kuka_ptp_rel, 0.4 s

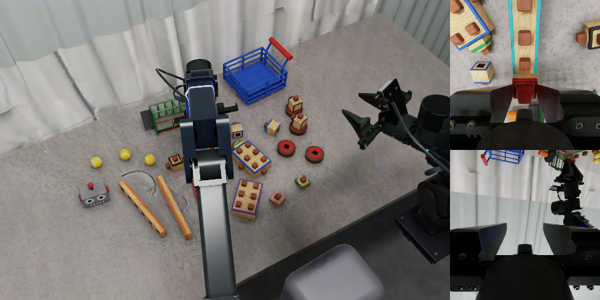R joints -1 19 7 2 -14 -10, 257 -221 301, 95 23 -20, -25 96 -11, 58. L joints -23 154 133 -51 3 -6, 521 11 92, 23 -17 -96, 33 94 -9, 30. Camera -169 354 1037, 51 -29 -81, -51 -86 -1

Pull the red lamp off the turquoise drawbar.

R: PTP_REL {A1 0.10, A2 12.45, A3 6.09, A4 1.02, A5 -10.68, A6 -7.32}
R: GRIP(57.6)
L: PTP_REL {A1 1.73, A2 -9.22, A3 -10.89, A4 6.47, A5 12.08, A6 10.08}
L: GRIP(0.0)
